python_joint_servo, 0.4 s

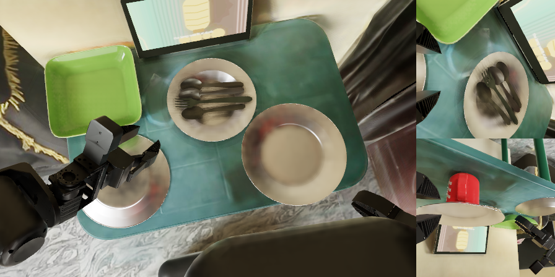R joints 17 -110 84 -148 44 38 -56, 148 -248 135, 74 57 -35, 29 19 94, 20. L joints -35 75 -67 -131 63 26 12, 373 137 52, 50 -54 -68, -74 -68 0, 50. Camera 149 43 783, 26 -5 -96, -20 -98 0
right.servo_j([0.289, -1.920, 1.461, -2.588, 0.771, 0.668, -0.971])
right.gripper.move(0.020)
left.servo_j([-0.613, 1.313, -1.173, -2.294, 1.097, 0.462, 0.205])
left.gripper.move(0.050)

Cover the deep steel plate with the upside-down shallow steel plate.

right.servo_j([0.290, -1.920, 1.462, -2.588, 0.772, 0.668, -0.971])
left.servo_j([-0.581, 1.308, -1.139, -2.298, 1.094, 0.473, 0.200])
